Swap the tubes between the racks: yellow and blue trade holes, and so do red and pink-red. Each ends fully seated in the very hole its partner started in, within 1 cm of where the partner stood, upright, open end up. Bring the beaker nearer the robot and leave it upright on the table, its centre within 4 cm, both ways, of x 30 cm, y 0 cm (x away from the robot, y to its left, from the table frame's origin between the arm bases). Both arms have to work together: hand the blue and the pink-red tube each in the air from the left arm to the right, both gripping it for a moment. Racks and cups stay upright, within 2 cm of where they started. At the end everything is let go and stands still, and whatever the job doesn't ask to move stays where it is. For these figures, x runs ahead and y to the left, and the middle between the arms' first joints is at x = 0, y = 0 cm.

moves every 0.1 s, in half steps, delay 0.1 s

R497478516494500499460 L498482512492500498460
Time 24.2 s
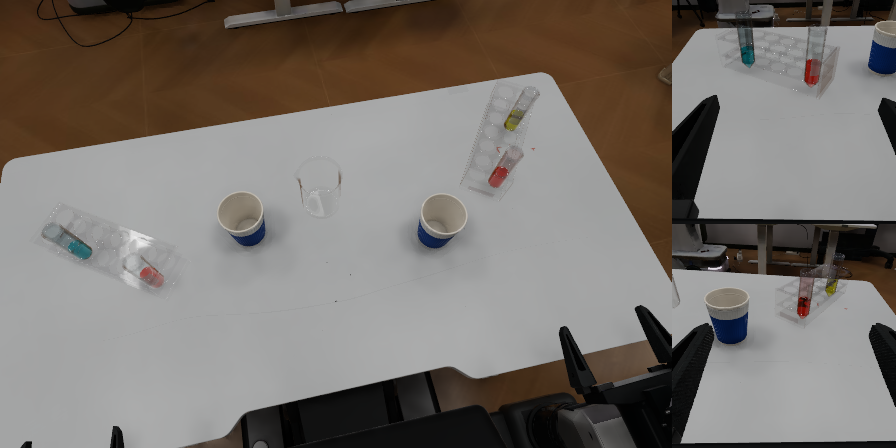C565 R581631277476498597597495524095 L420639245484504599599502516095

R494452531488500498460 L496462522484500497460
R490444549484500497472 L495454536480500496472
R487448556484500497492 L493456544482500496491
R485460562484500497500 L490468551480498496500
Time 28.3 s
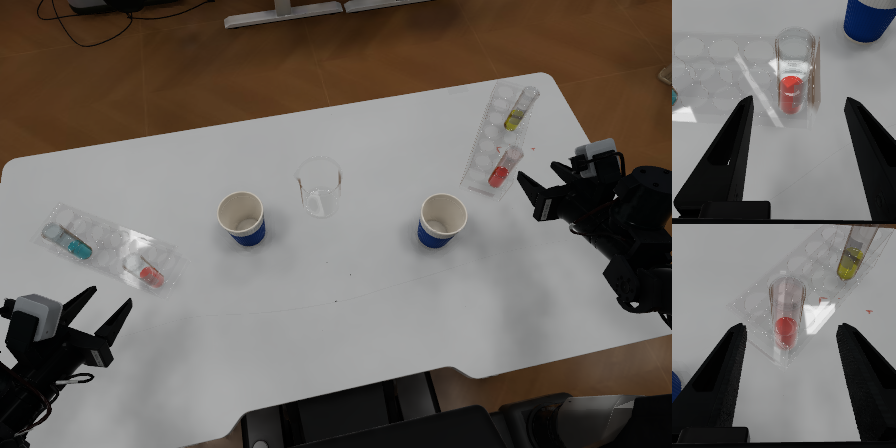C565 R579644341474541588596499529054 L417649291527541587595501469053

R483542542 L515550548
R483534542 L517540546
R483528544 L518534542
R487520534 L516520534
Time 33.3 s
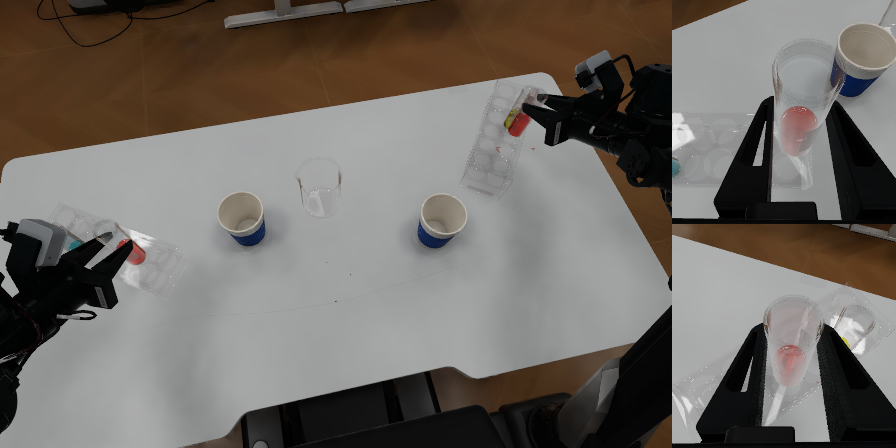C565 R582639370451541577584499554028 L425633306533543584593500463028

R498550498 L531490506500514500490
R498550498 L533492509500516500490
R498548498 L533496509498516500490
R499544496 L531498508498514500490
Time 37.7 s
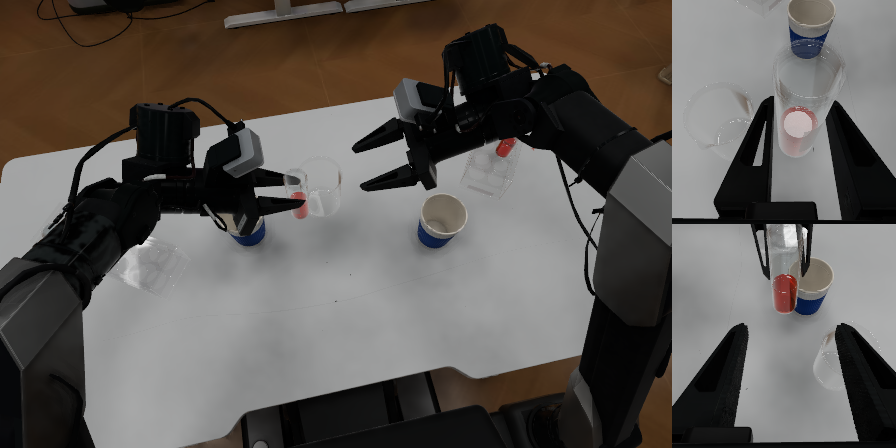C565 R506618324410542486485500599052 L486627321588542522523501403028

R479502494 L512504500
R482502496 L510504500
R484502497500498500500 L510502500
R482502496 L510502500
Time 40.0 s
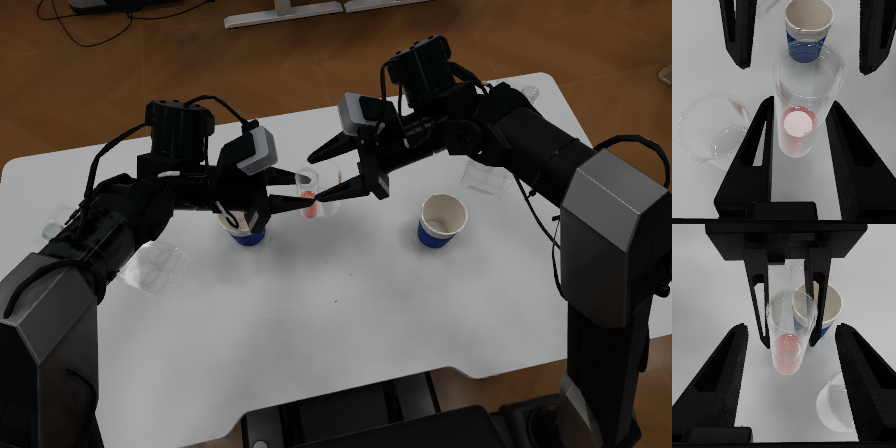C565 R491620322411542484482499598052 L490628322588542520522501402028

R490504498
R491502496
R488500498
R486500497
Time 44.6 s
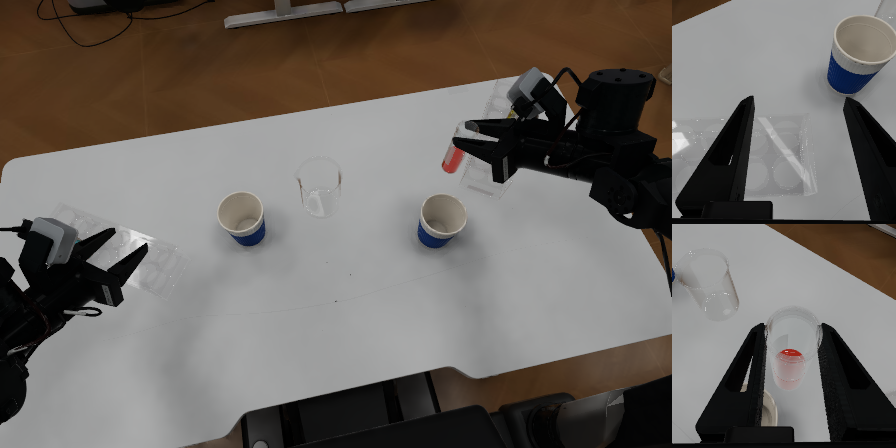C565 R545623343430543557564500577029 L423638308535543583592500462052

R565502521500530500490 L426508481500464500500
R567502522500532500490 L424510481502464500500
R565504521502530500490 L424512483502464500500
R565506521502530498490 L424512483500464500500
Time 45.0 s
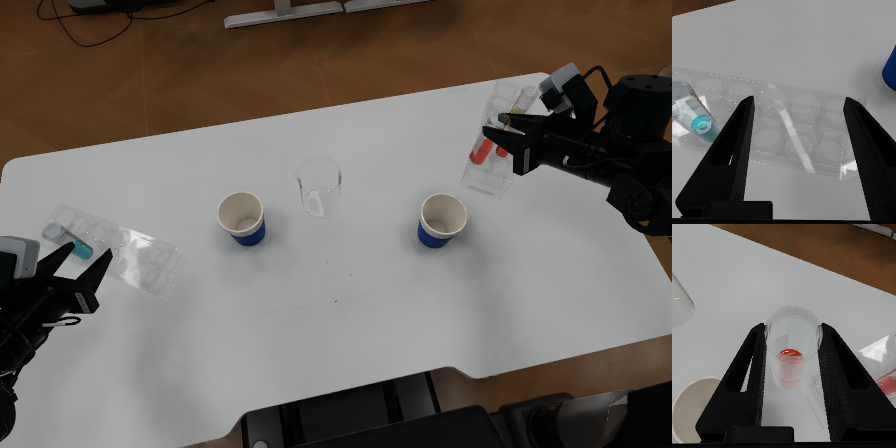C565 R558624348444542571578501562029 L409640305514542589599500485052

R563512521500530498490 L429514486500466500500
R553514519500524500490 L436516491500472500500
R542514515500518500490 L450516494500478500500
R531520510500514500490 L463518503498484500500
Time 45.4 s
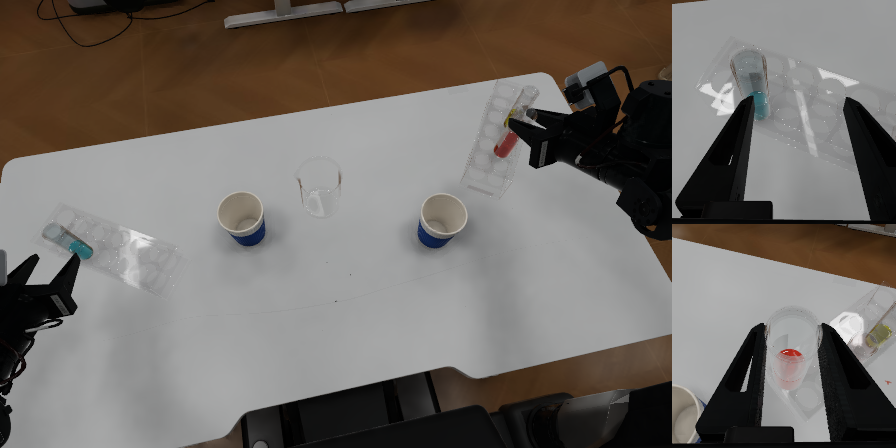C565 R569625352457542580588500547029 L396642303495542591600501505052

R519522506500510500490 L472518509500488500500
R514526503498506500490 L478518510500490498500
R512522502 L482516507498492498500
R512518502500504500490 L485514505498494500500
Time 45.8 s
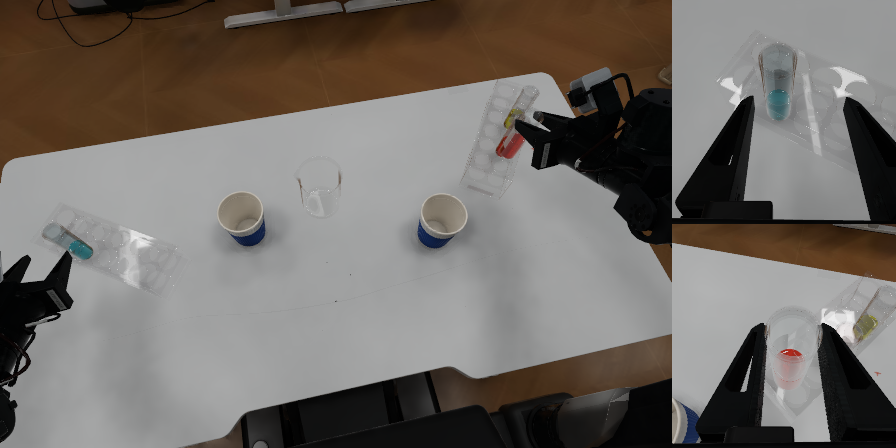C565 R572628353462542583591500542029 L392645304489542590599500512052

R512516502500506500490 L484510507
R510516502 L484510507500494500500
R510516502498504500490 L482510507500492500500
R510514502 L487508505
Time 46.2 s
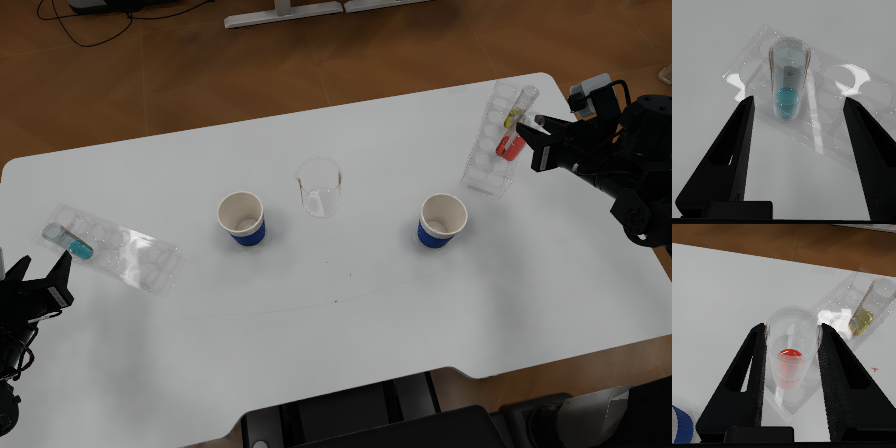C565 R574631354464541584592500539029 L390647305486543589599500515052

R506510501 L493504503
R504504501 L496500501
L496498499
L496498499
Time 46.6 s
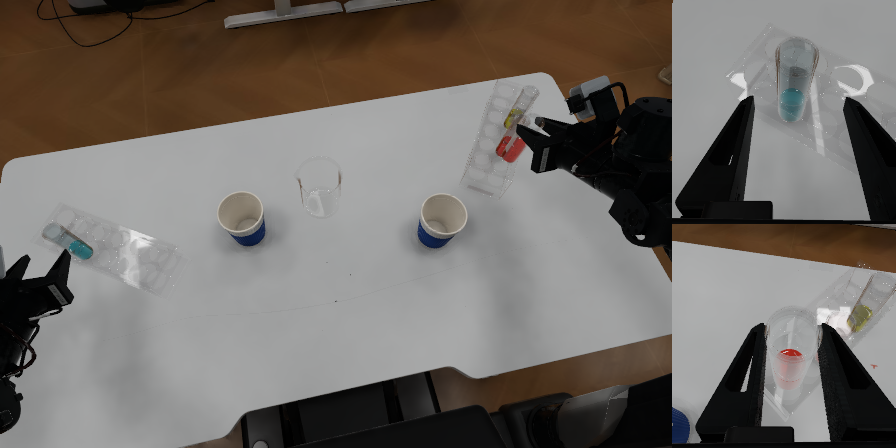C565 R574632354465542584592500539029 L389648306485543589599500517052

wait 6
R500512498 L498512522
R503520495 L493524544
R504532493 L496534552
R503534495 L498532551
R501540496 L500520539
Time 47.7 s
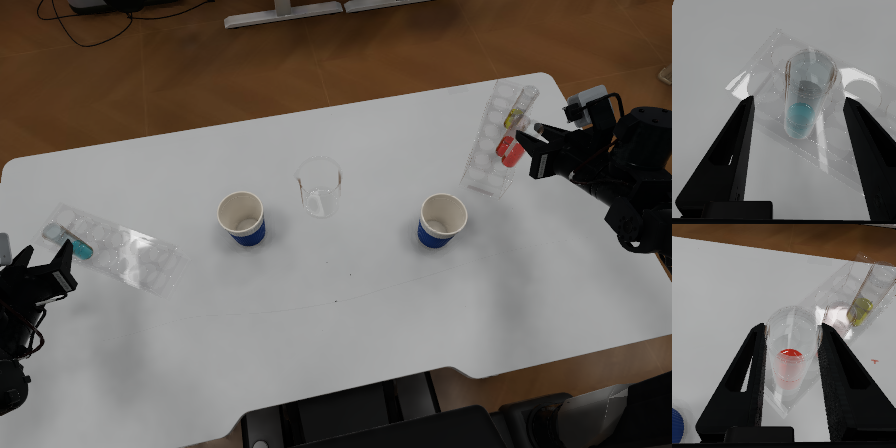C565 R575636353466542584593500538029 L386652312483543589598500518052

R500544498 L502514529
R498548498 L505506517
R496548497 L504504511
R495546495 L505502507502502500460
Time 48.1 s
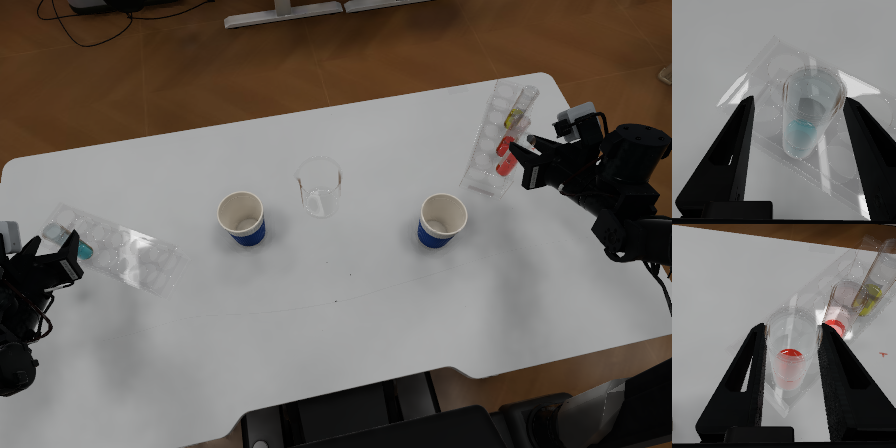C565 R575644353465541584592500538029 L386655317483543589598500518052

R495538493 L505502505502502500460
R495530495 L505502503500502500461
R495526495 L506502501498502500471
R495516497500500500525 L506502501498502500471
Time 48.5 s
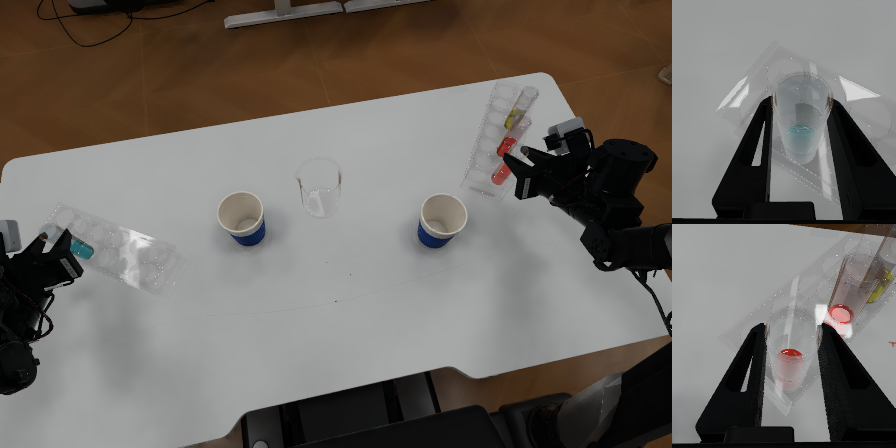C565 R576650353466541584593500538029 L385654318483542589598501518030

R495506497500500500525 L506502501500502500471
R496502497500498500521 L504502501
L504502501
hold
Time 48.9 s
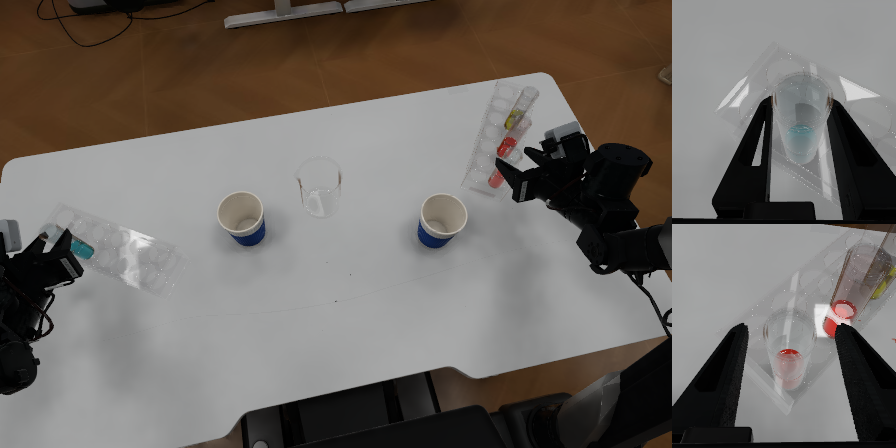C565 R575651352466541585593499537052 L385654318483542589598501518030

R496500499
hold
L500486502
L499472504
R511480488500496500500 L500456502
R522460474500492500500 L499440504
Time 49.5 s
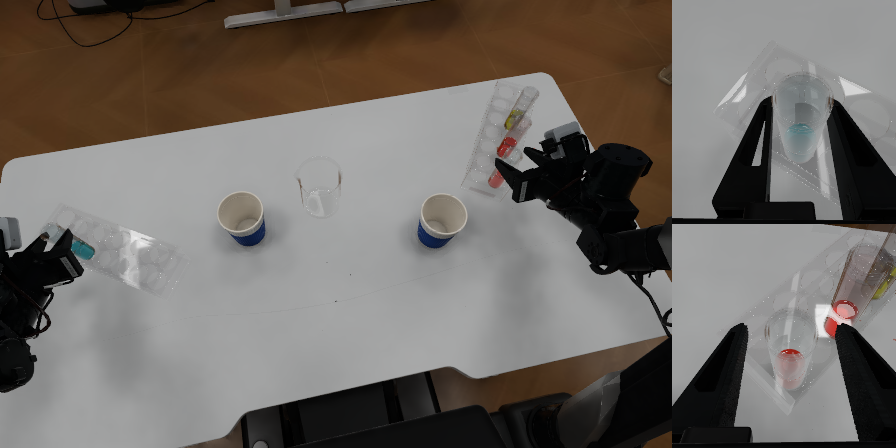C565 R575652352465542583592500539053 L386653318485544588598500517029

R540452484502484500500 L497426504
R551454502504474501500 L498422502
R559476520502470500500 L498414502
R559494530500470500500 L496412501
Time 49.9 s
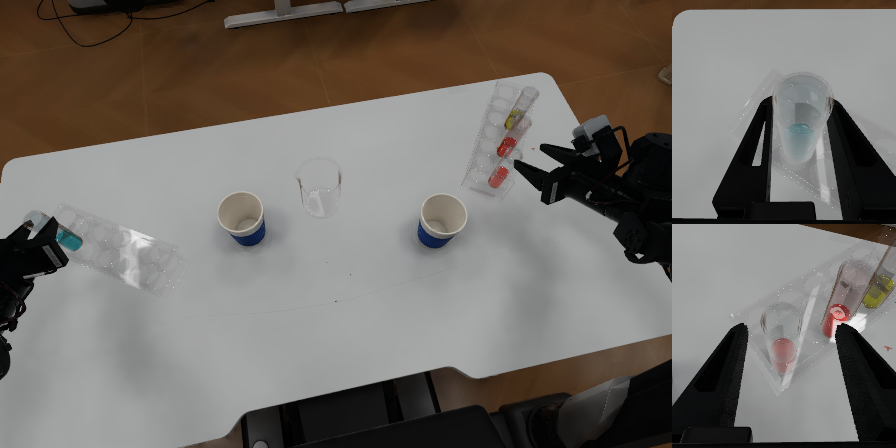C565 R580644349450541576584500555053 L386642318485544588599500517029

R554504537498470500500 L522436490504504503490
R549508538498470500500 L547462481504510503490
R533504527498482502500 L538484485502508502490
R527508526498486502500 L534494484500506500490
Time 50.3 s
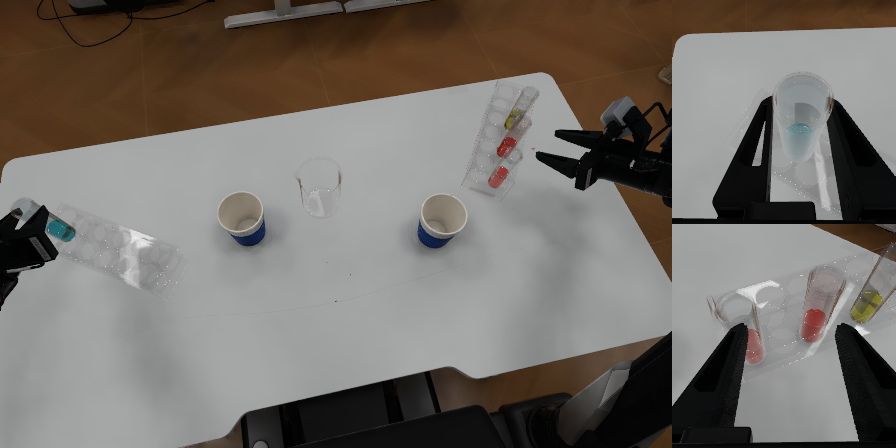C565 R589645354435542563569499572053 L391632316488542590599500513029

R520510522500480500500 L536496485502508500490
R523506529500480500500 L538494483502508500490
R518512520496490501500 L523492488
R507512518498494502500 L516498491502504502490
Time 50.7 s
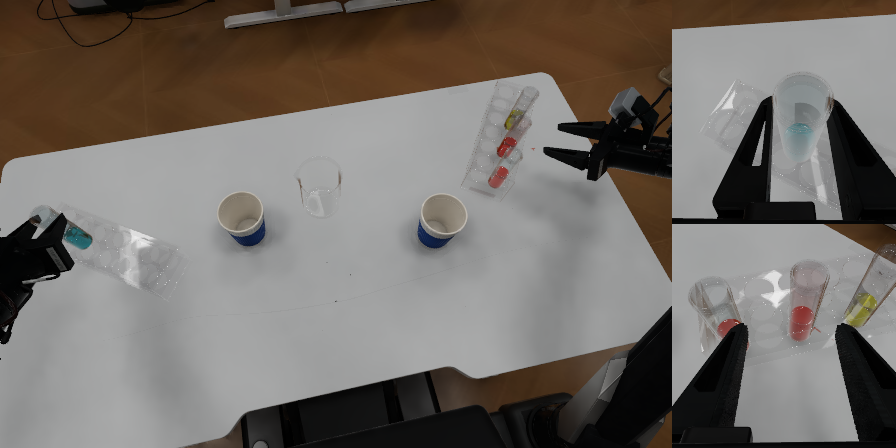C565 R592647358427542554559500581053 L398632314493543590600500508029

R499512516500494500500 L514504491
R497510516502494498500 L514506493
R495512513 L511502494502502500490
R494512511500494502500 L511502494
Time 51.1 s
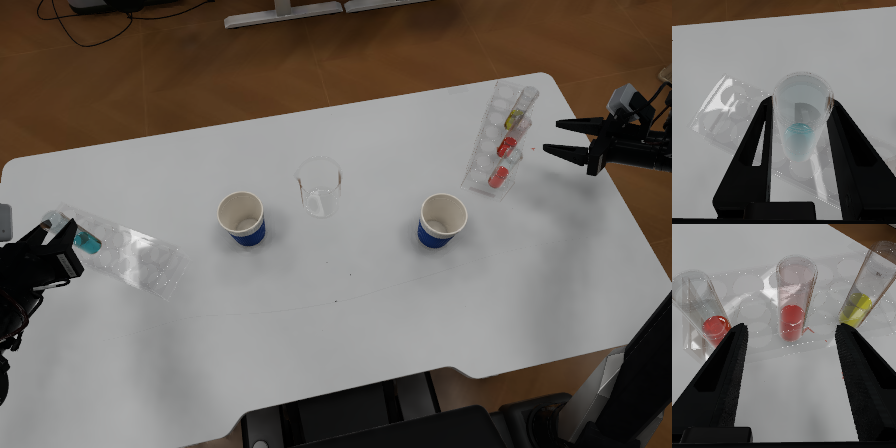C565 R593649361425542551557499582053 L401634313495543590600500506029

R494512511500494500500 L509502494502502500490
R494512511498496500500 L511502496
R495508507 L507500497502502500490
R497504504 L502496498
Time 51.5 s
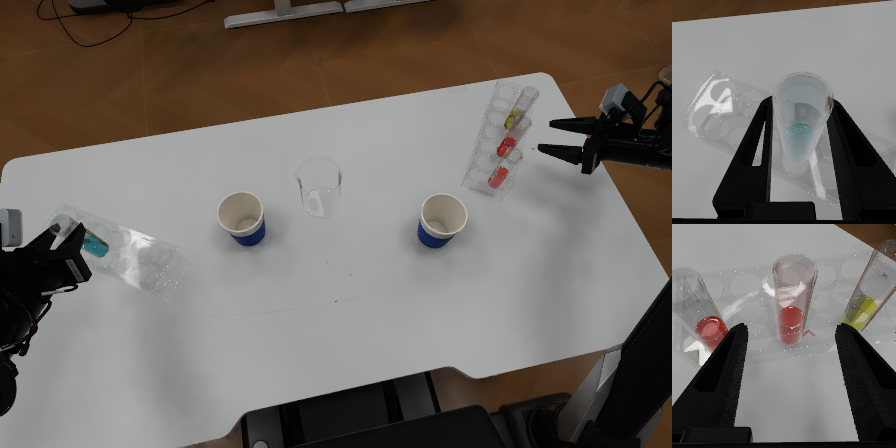C565 R592651362424542549554500584053 L404636312497543590600500504029

L498494498
L496494499
L496494499
L496494499
L496494499
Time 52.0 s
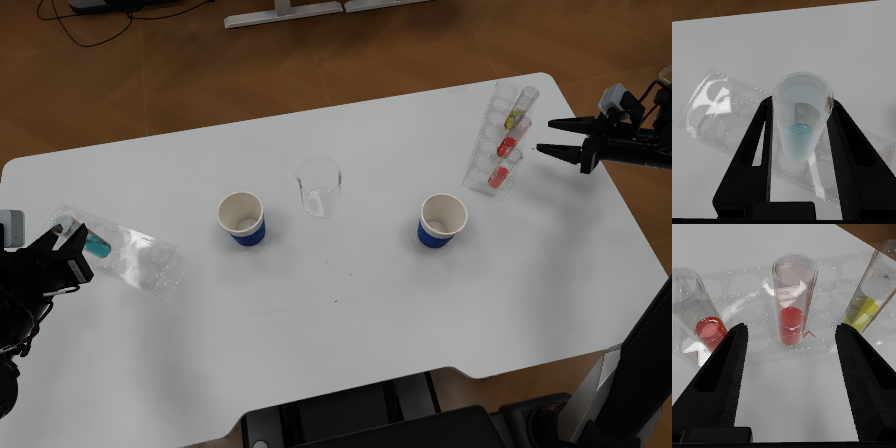C565 R591651363423542549554500584053 L404636312497543590600500503029

L498496500
hold
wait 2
R483516513 L498510498
R466530526 L497520493
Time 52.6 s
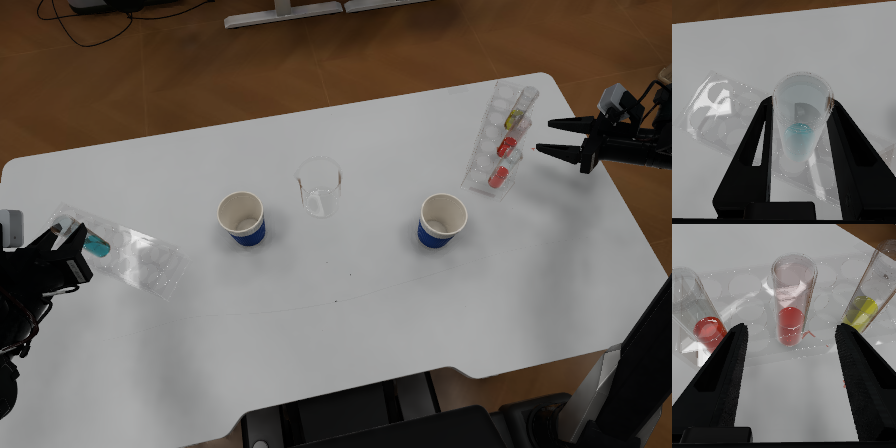C565 R591651363424542549554500584053 L404635312497542591600500503029

R454536525 L496532491
R455534522 L495538493
R469522514 L496546497
R478514510 L496550497
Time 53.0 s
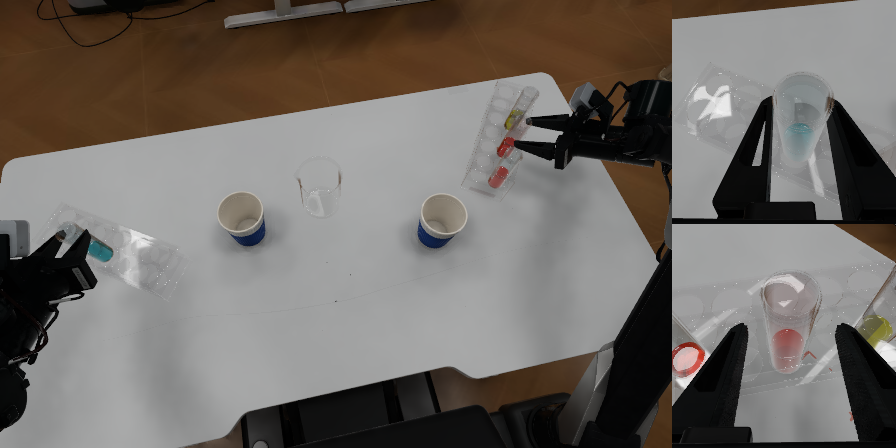C565 R584656369424542549554499584053 L404639311497541591600500503029

R489508506 L496554497
R493506503 L494552499
R498504500500498500460 L492548498
R500502498500500500460 L490542498
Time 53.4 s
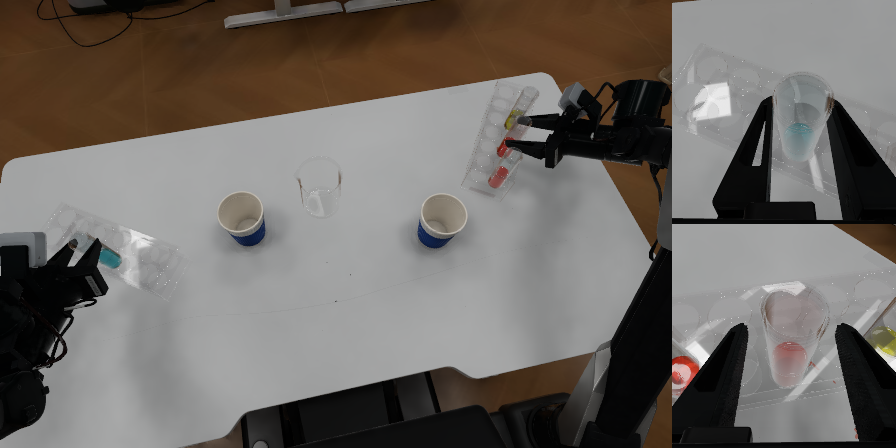C565 R582658370424542549553499585046 L403648311497541591600500503029

R500502498500500502461 L490534498
R500500500500500502473 L492528498
R500500500500500500473 L494518499498498502525
R500500500500500500473 L496510499498498502525
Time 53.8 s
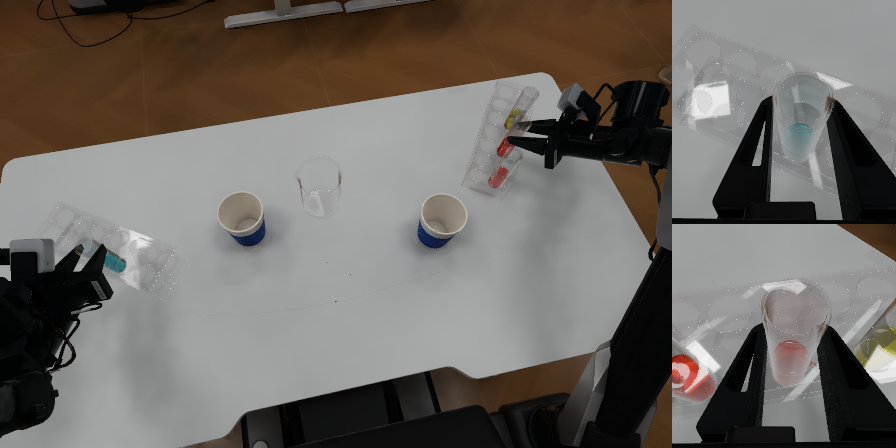C565 R581658370423542548553499585028 L403653311498542591600500503031

L496506499500498500520
L498506498
L498508498
L498506498
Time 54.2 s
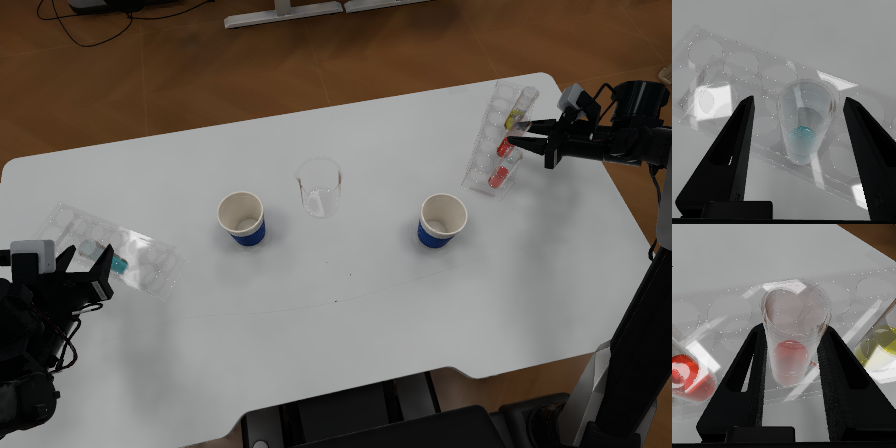C565 R581658370423542548553499585028 L402653311497541591600501503052

L498504500
R499486504
R500472508
R501456506 L509470484500504500500
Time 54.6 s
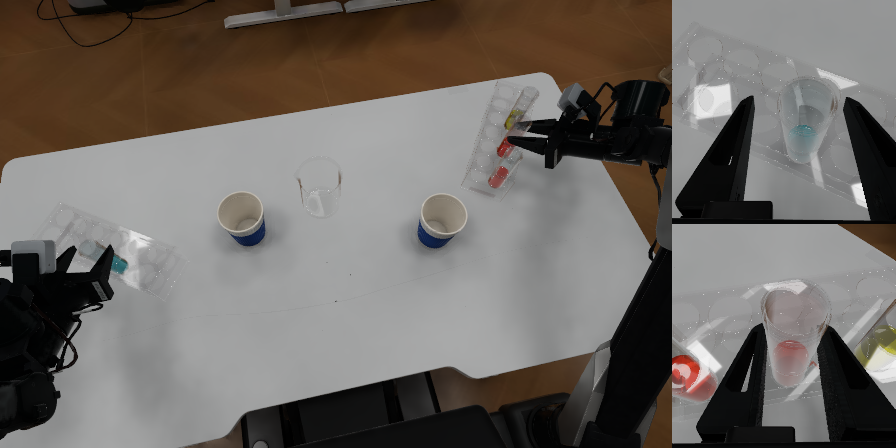C565 R581657370423543548553500585028 L402653311497541591600500503052

R499448504 L519440467500510500500
R500434502 L538418473504522503500
R500424502 L551422488505528503500
R500420500 L561444500504532501500
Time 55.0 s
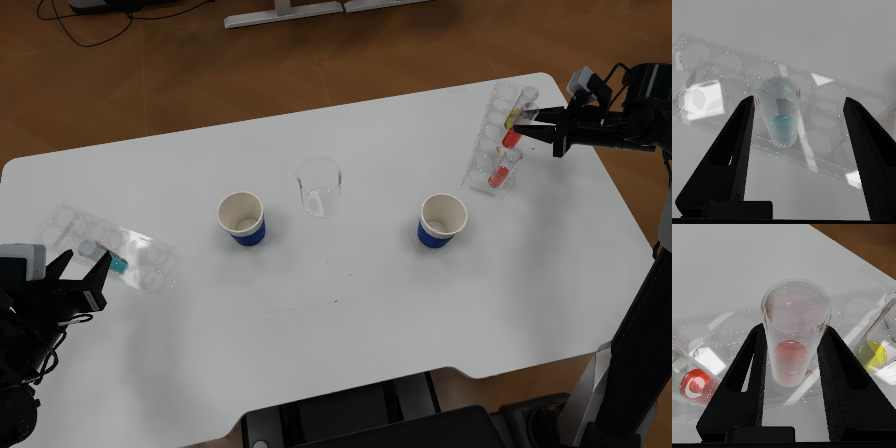C565 R582649370423543548553502585028 L407645306506543590600500494052

R500420498 L568456508504534501500
R485422491504496501490 L563466511502532500500
R471424484504492501490 L557472511502528500500
R469436484504492499490 L545478511502522500500
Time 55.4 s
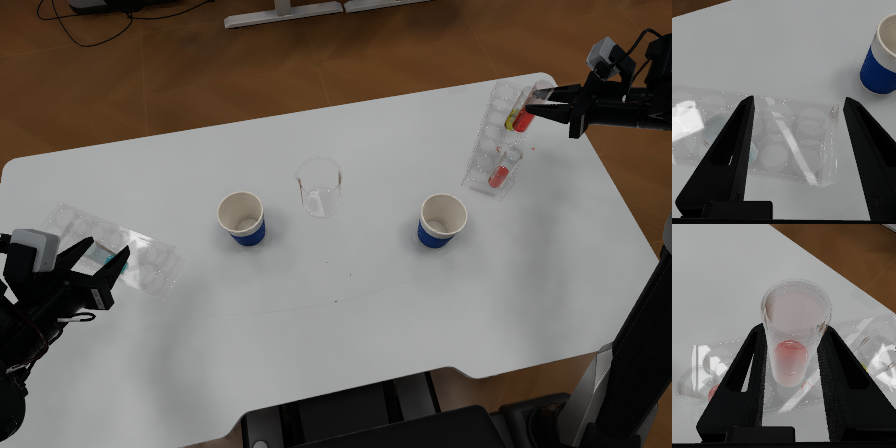C565 R580635369423543547552502585028 L418638307524543587596500473052

R454456476504488499490 L545480509502522500500
R442472466502484498490 L549480510502524500500
R434480462500482500490 L549482510500524500500
R432488462500482500490 L547482511500524500500
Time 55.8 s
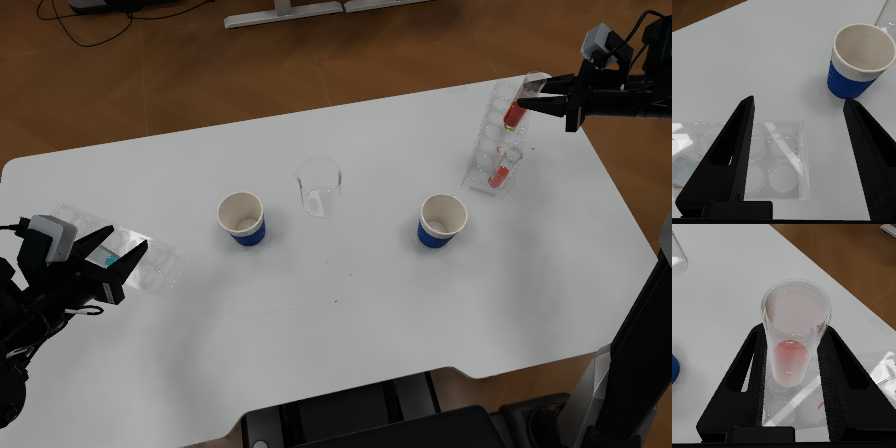C565 R571628365419543541545500589028 L426634308537542583591500460052

R433494460502482500490 L549482512500526500500
R435496460500482500490 L547482511502524500500
R435496460502482500490 L547484509502524500500
R433496460502482500490 L549482510500526500500
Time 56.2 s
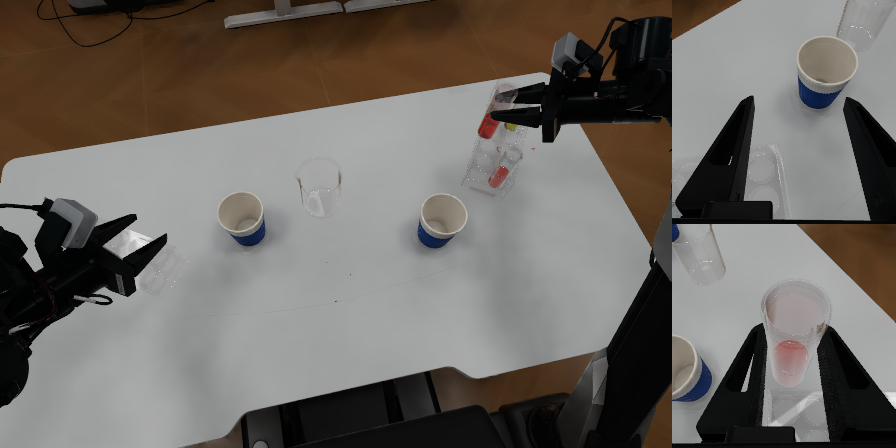C565 R559627358415543531535500594028 L435632310549542576584500446052

R435496460500484500490 L547482509500524500500
R435494460502482500490 L547482511500524500500
R433496458502482500490 L551482510500524500500
R436498461500484500490 L547484509502522500500
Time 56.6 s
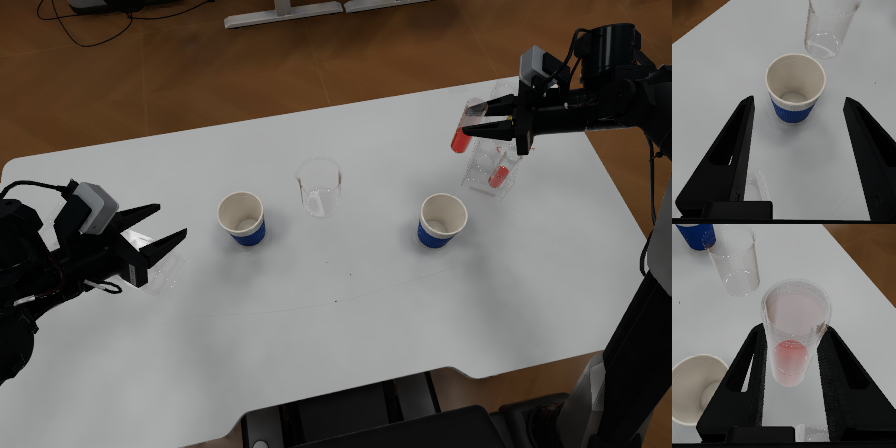C565 R546627350412542521524501597028 L443629312560543567574500433052

R436498461500484500490 L549482508502524500500
R435498460502482500490 L549482508500526500500
R435498460502482500490 L547482509500524498500
R435498460500482498490 L547482509500524498500
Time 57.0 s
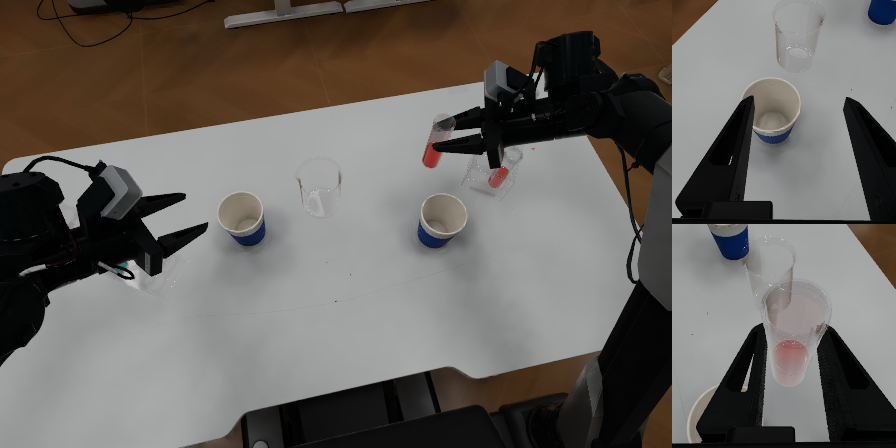C565 R534627343410542511512501599028 L452626313570543557563500422052

R435496460502482498490 L549482510500524500500
R436496461502484500490 L549484510500524500500
R436498461500484500490 L549484508502524500500
R435498458500482500490 L551482508500524500500
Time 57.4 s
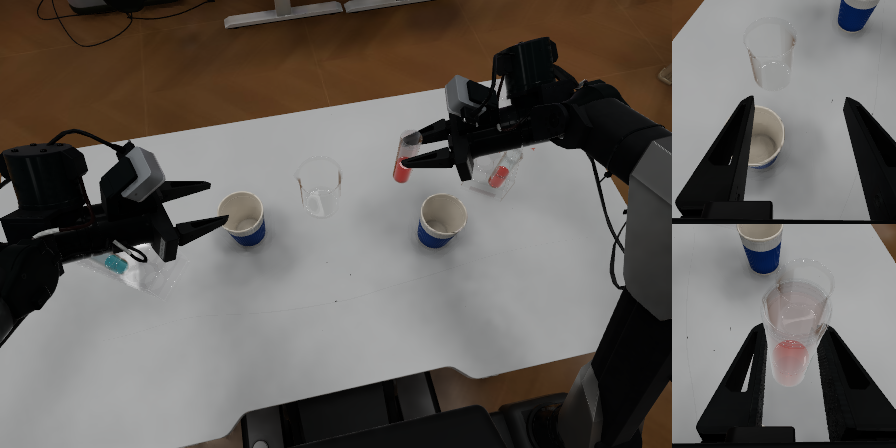C565 R522627336409542501501501600028 L460623315578543546550500414052

R436498463502482500490 L551482508500524500500
R436498465502484500490 L555484511502524498500
R435500467500486500490 L557484511500524498500
R437500467502486500490 L555486509500524500500
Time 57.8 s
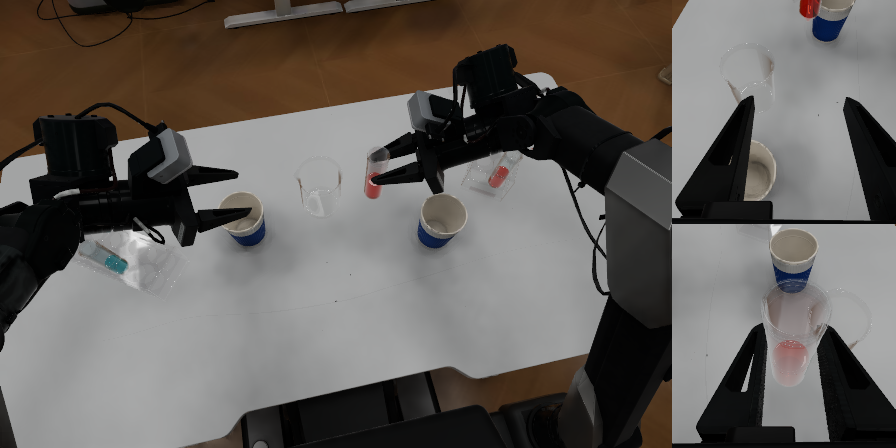C565 R510627328410542491491501600028 L469620317584542533537500407052

R459500480502490500490 L538490506500516500500
R466500485 L534494505500510500500
R469500490500498500490 L534494505502508498500
R468500487502496500490 L534496503502508498500
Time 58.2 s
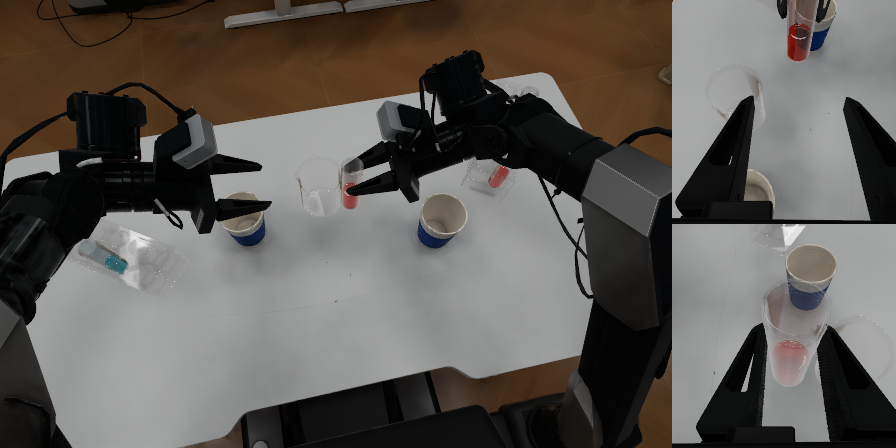C565 R502627325410542487485501599028 L476619319587543525528500404052

R471502490 L528498502500506500500
R477502493502496500490 L524498501
R481498494 L522498500500504500500
R483498494 L520498500
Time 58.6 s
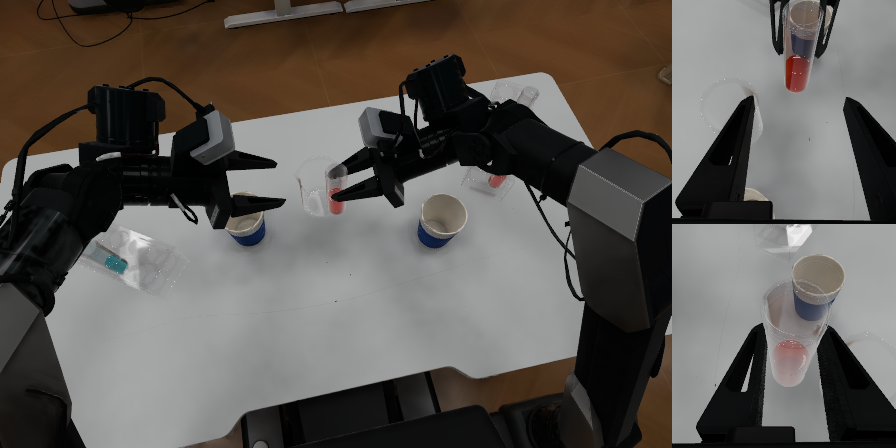C565 R497628323411542485483500599028 L480619320588542523525500403052

R485498495 L518498502500506500500
R485498493502498500490 L518498500
R487500495 L516498501
R490500498 L513496498
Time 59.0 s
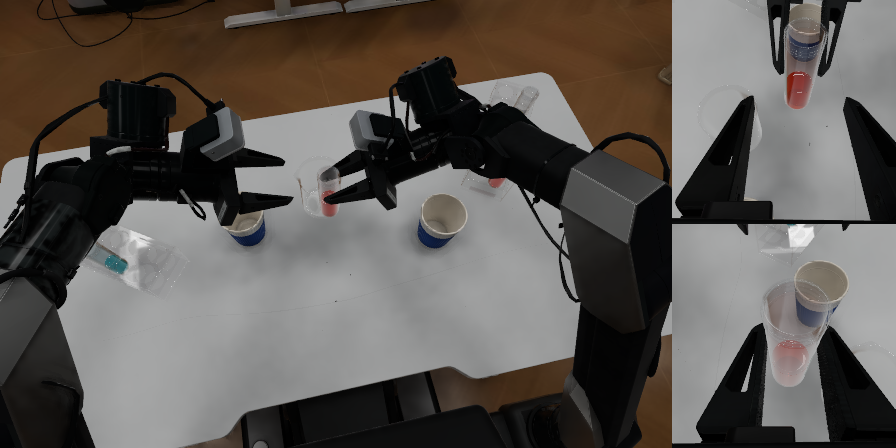C565 R494628322411542484482500598028 L482619320588543521523500403052

R496500499 L509496498
L507498497
L507500497
L505498497
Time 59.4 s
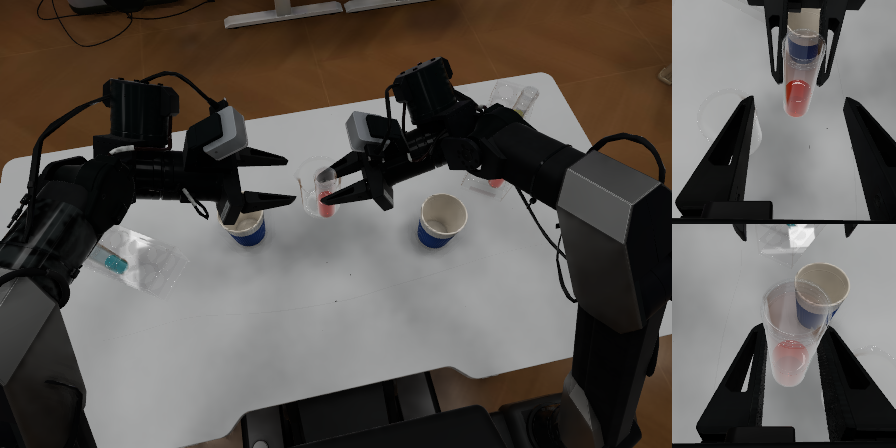C565 R493628322411542484482500598028 L483618320588542521523500403052

L505498497
L505498497
hold
hold
hold
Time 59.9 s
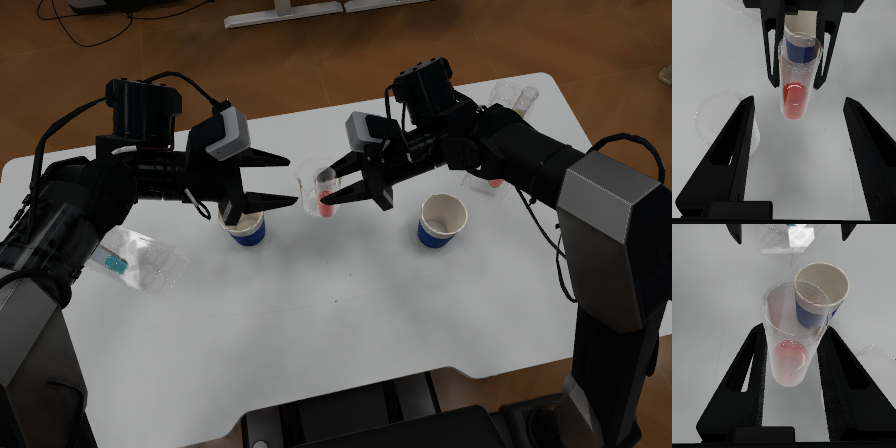C565 R493628322411542484482500598028 L484618320588542520522500402052

hold
L520506504
L534512505
L536514501
L530514502
L525510505
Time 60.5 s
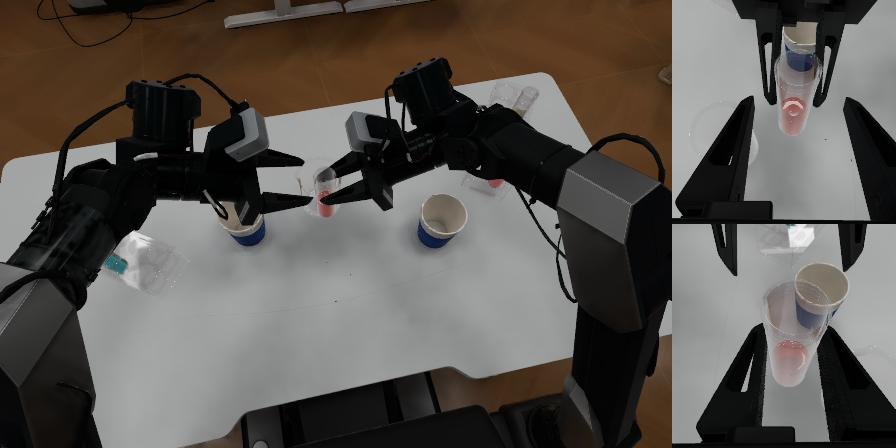C565 R493628322411542484482500598028 L489619321588542521522500403052

L524506505
L520506504
L518502504
L510500502
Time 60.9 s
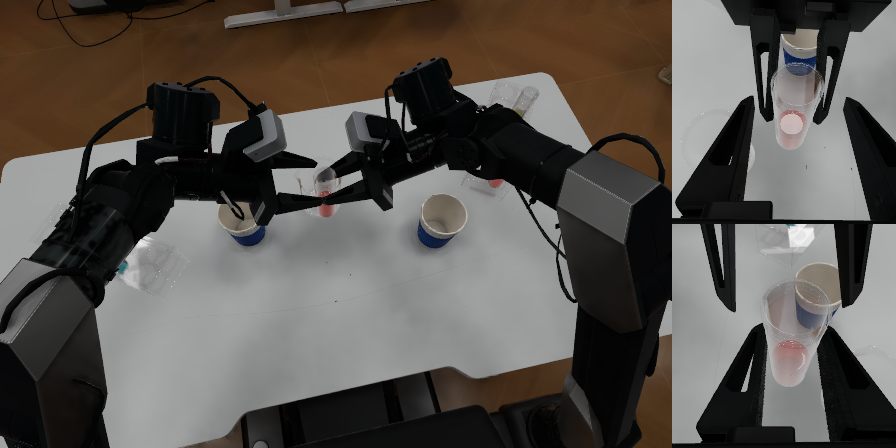C565 R493628322411542484482500598028 L493621321588543520522500403052

L509502504
L513502505
L515502505
L510500502502502498460
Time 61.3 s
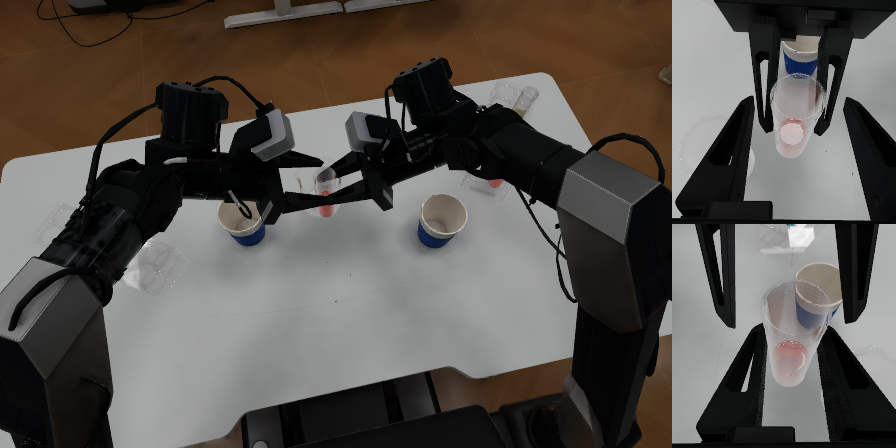C565 R493628322411542484482500598028 L495621322588543520522500403052

L502500502502502498460
L500500500500500500462
L500500498500502500472
L500500498500502500472
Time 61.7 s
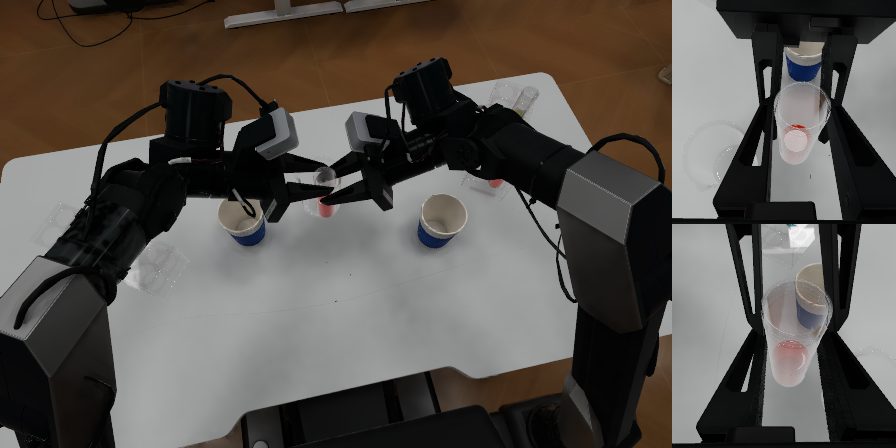C565 R493628322411542484482500598028 L496621322588542521522501403029

L500502498498502500472
hold
hold
hold
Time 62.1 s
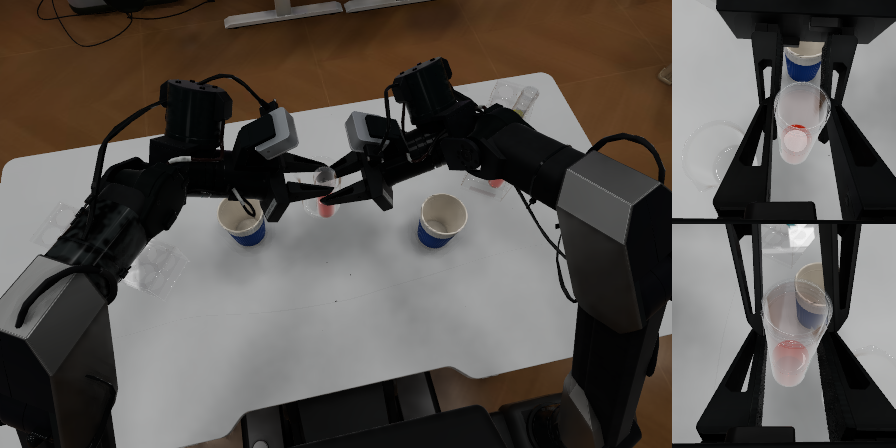C565 R493628322411542484482500598028 L496621322588542520522501402029

hold
R500498500500498500526
R500498500500498500526
R500498502500500500521
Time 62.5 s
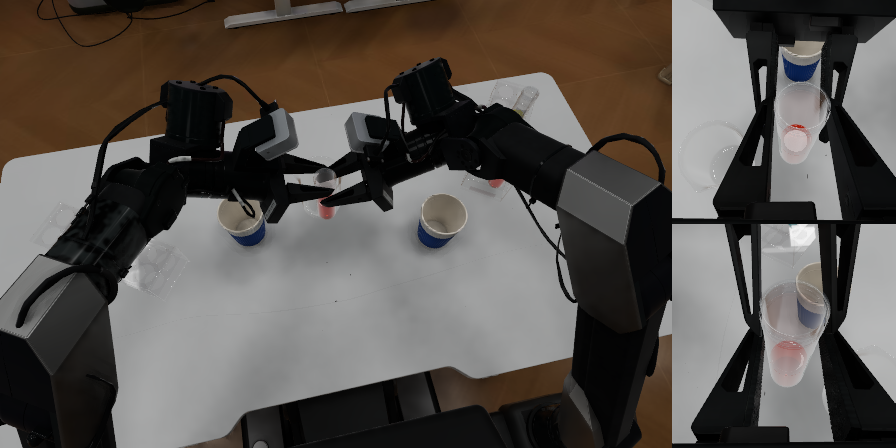C565 R493627321411542484482499598040 L496621322589542519521499402029

L499498504
L499498504
hold
hold
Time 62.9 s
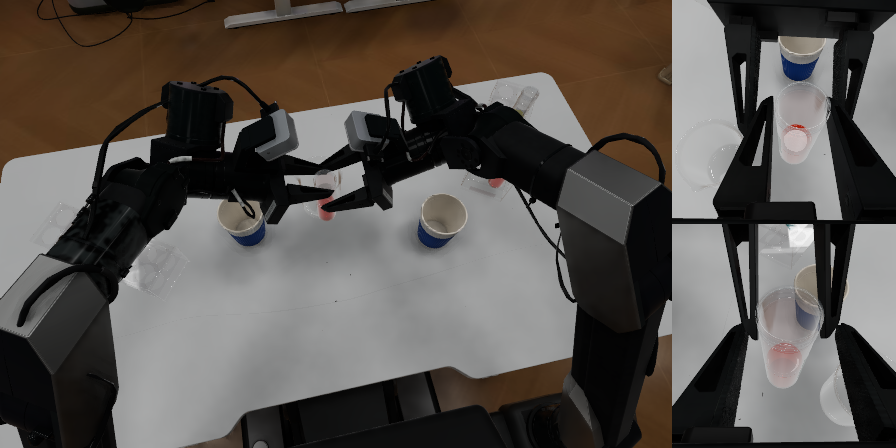C565 R493627322411542484482499598052 L496622322589543519521499402029

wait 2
R527500506 L471494494502494500490
R555500511500502500500 L441490488500488500490
R544500513 L451490490500490500490
R546500515500508500500 L451492492502484500490
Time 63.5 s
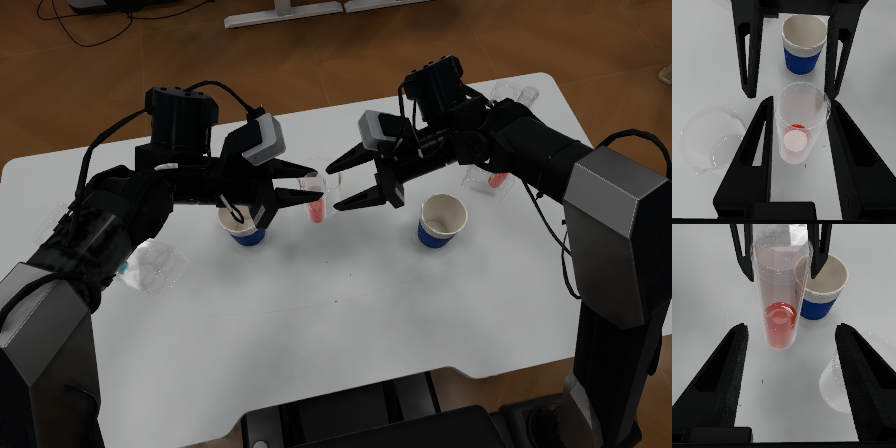C565 R499628323411543484482500598052 L491621321588543523525500403029

R556502515500510500500 L445498489500476500490
R570504526500516500500 L440500484498472500490
R572504527500518502500 L442494484500472498490
R570506528500520502500 L448500485500472500490
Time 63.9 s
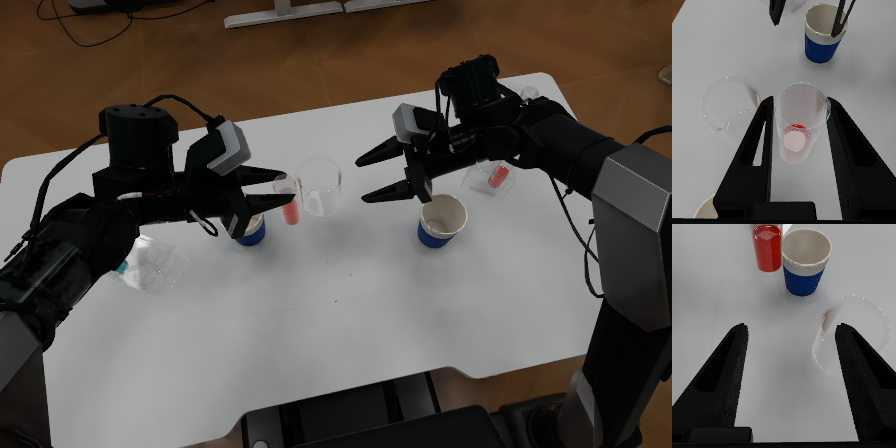C565 R509629327410543490490500599052 L481620319583542536539500408029

R568510528500522500500 L447502487500472500490
R567510530500524500500 L450502486500472500490
R567510530500524500500 L452502486500472500490
R569510532500526498500 L454502487500472500490
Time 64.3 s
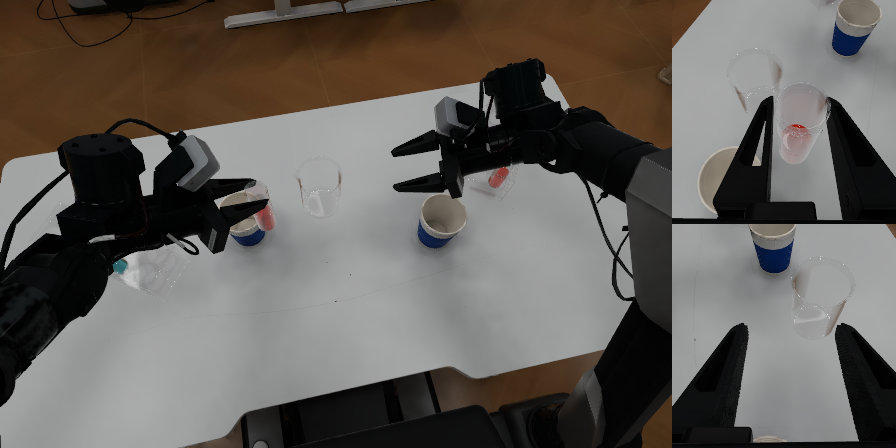C565 R522631333409542503504501600052 L472621317575542551556500417029

R569512532500526498500 L453502489500472500490
R567510532502526500500 L456504487500472500490
R567512532502526500500 L456504487500472500490
R567512532500526500500 L456502487500472500490
